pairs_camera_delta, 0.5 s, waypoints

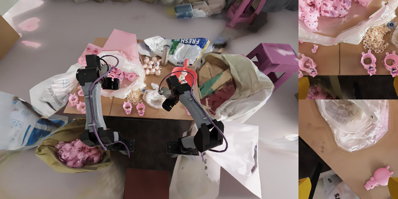R 141 16 870, -5 25 97, 63 -74 23, 83. L -237 -86 751, 0 2 100, 100 5 0, 93. Camera 1336, 2 -49 -87

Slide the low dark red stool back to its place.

R: position x=-22 y=+93 z=-34 rotation rx=-3.6 ry=-2.3 rz=-17.0 grip=+7 | L: position x=+0 y=+0 z=+0
